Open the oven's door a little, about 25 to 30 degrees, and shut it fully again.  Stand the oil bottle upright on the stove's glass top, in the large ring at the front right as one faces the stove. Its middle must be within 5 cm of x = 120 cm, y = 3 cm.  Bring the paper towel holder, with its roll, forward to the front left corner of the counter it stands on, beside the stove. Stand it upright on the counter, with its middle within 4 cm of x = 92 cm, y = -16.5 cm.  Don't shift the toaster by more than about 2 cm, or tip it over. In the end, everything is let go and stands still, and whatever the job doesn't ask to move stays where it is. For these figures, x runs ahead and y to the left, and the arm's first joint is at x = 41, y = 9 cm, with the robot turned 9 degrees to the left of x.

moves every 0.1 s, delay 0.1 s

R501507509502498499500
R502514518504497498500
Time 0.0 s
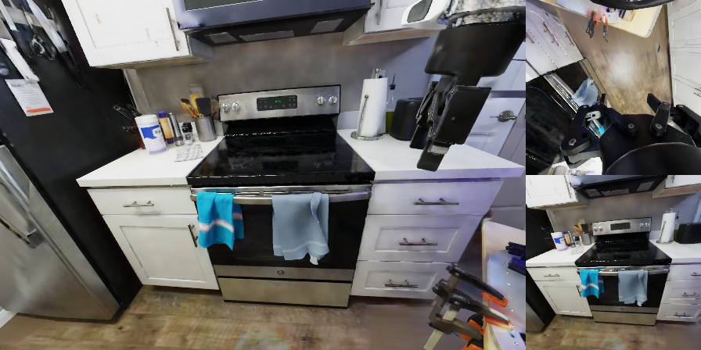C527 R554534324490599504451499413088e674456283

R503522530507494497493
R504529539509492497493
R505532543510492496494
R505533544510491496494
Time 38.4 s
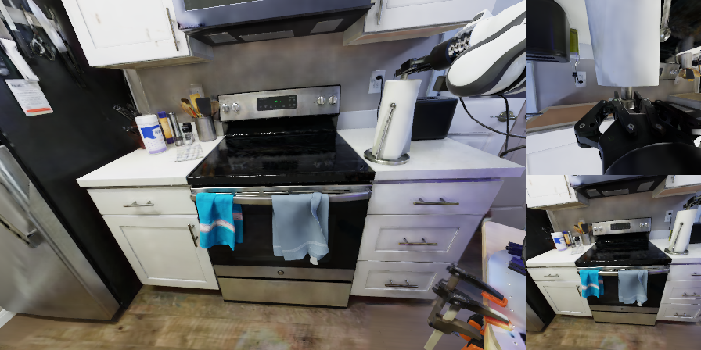C527 R619504448481528594402499480037e652449298

R500504501499500499540
R500504501499500499540
R501504501499500499540
R501499501501500500534
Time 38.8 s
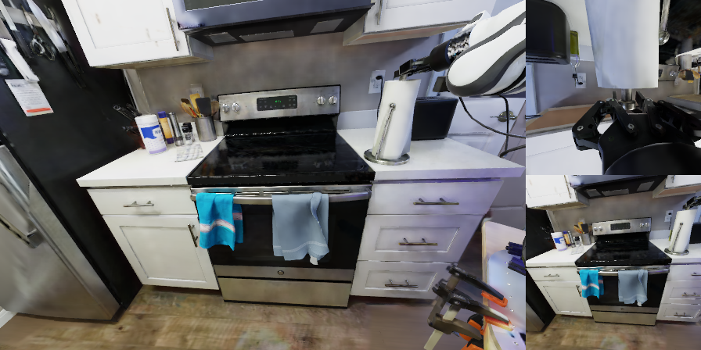C527 R619505448481530593402499480050e652449298

R501497501502500500524
R501497501502500500515
R501497501502500500506
R501497501
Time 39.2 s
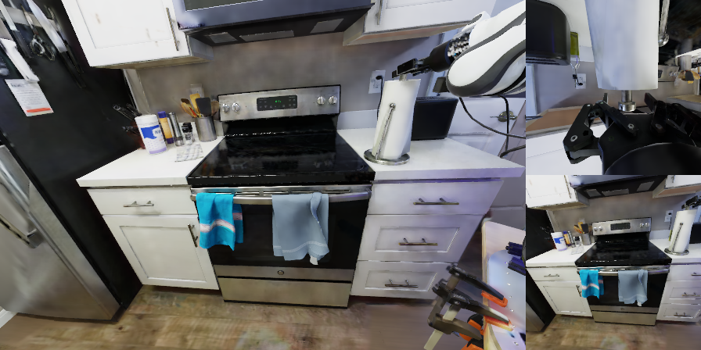C527 R619506448481530593402499480079e652449298

R501497501
R500498501
hold
hold
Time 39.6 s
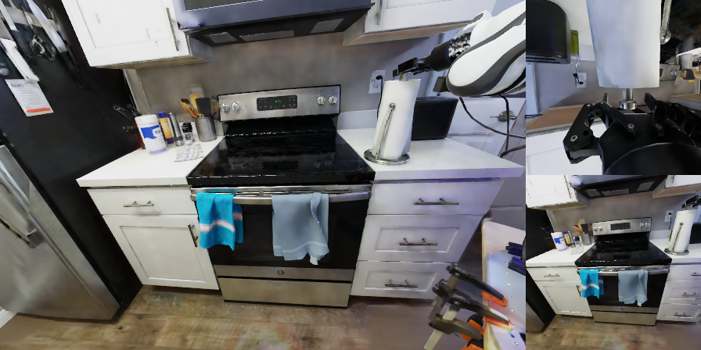C527 R620505448481529594402499480079e652449299

hold
hold
hold
hold
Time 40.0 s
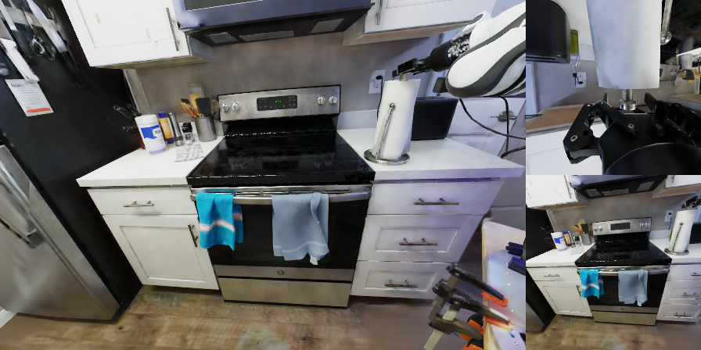C527 R620505448481529594402500480079e652449298

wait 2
R500484502498501500500
R500469504497501500500
R509454510493502499500
R518443515490504499500
R537451522487507498500
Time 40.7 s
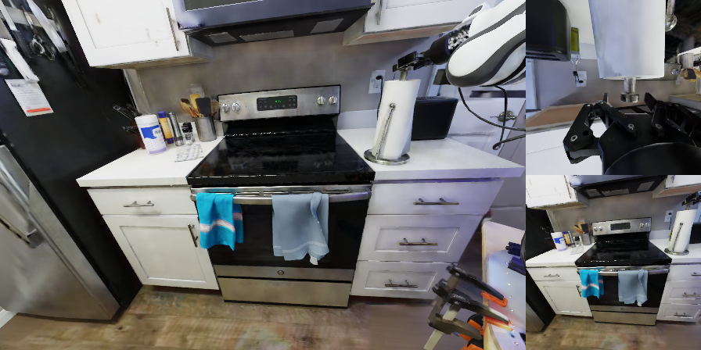C527 R622497452482533593402500482079e652449296

R551463528486509498500
R559480535485510498500
R560492542484511499500
R554505551485509499500
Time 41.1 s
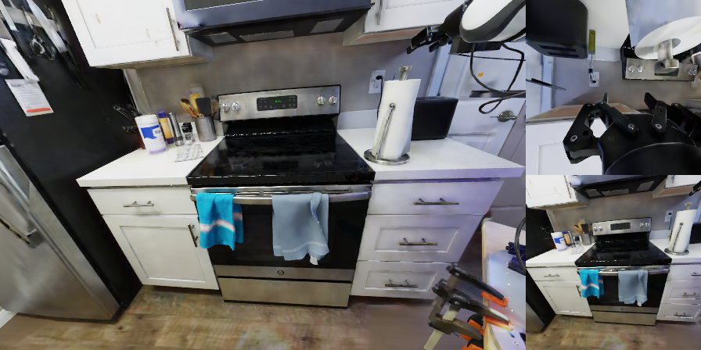C527 R640488459493545589400500492079e651450294

R549514560486508499500
R540525568488506500500
R533533573490504500500
R526539576491503500500
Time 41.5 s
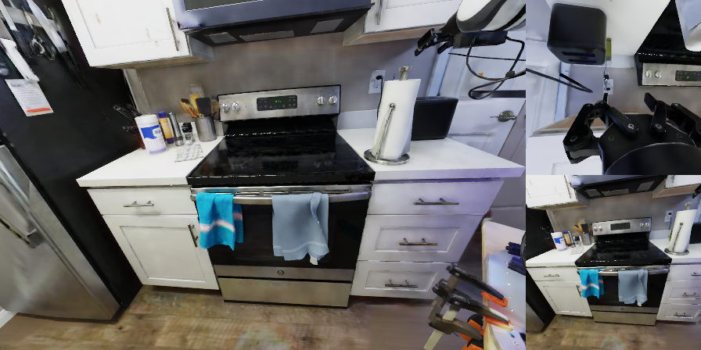C527 R655493474501554584400500501079e649449309

R520542576493501501500
R515543576494500501500
R513542576494500501500
R511540573494500501500
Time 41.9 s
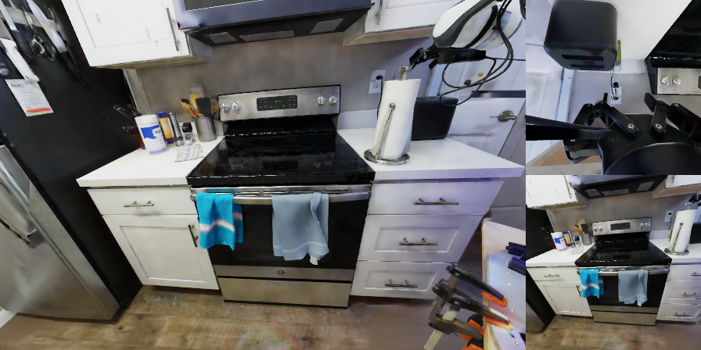C527 R663505491504559581400501504079e648452328

R511537570495500502500
R508529558496499502500
R506522548497499502500
R500512532498498503500
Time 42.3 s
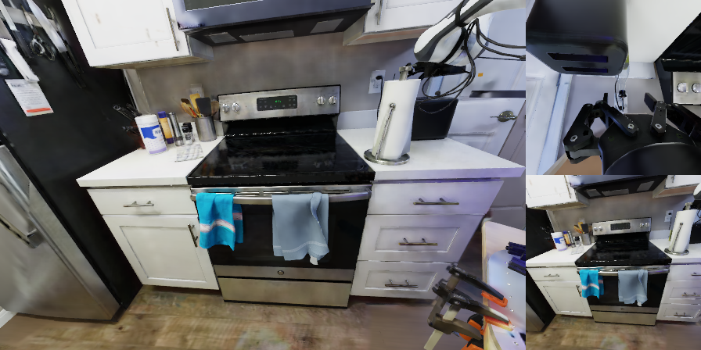C527 R669517509506562578400503506079e647460347

R494504520498498503500
R491499511498498504500
R489497506498498504500
R490498504498498504500
